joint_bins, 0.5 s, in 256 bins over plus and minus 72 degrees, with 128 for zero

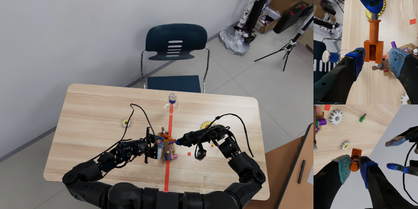R joints 52 45 -60 84 -72 -8 68, 280 -31 235, -11 77 -63, -47 52 71, 9. L joints -33 -64 58 116 -8 -24 3, 270 41 250, 41 -77 -49, -78 0 -63, 29. Camera -28 50 1249, 44 3 -90, 9 -100 1

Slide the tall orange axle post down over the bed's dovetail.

124 134 133 139 142 154 117 0 128 112 120 133 92 126 136 217
